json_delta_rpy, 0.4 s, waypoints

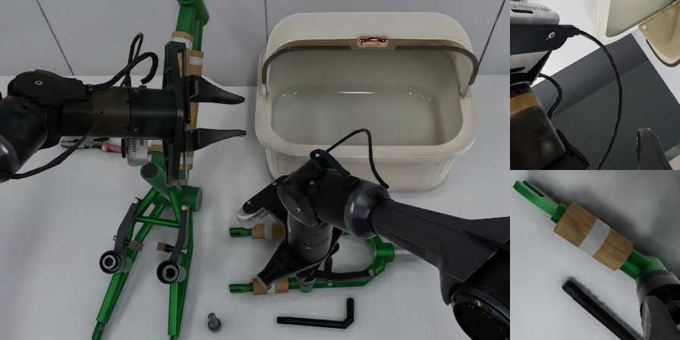R 315 -32 78, 0 1 -100, 66 -75 -1, 20. L 410 61 310, 26 -86 -44, 87 2 50, 33. Camera -13 -8 852, 54 6 -84, 3 -100 -5

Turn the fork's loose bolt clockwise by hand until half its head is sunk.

{"right": {"position": {"x": -1.3, "y": -0.8, "z": -1.5}, "rotation": {"roll": -0.3, "pitch": 0.6, "yaw": -55.9}, "grip": 0.17}, "left": {"position": {"x": -0.1, "y": 0.0, "z": -0.1}, "rotation": {"roll": 0.0, "pitch": 0.1, "yaw": 0.0}}}
